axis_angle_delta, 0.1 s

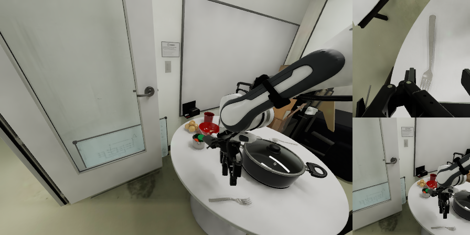R 537 296 86, -36 26 -90, 73 -51 -45, 67. Camera 410 657 537, 72 -51 -47, -57 -82 1

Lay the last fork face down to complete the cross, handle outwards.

position: -0.7 0.5 -2.6; rotation: -0.72 0.59 0.38 0.1; gripper: 2.7
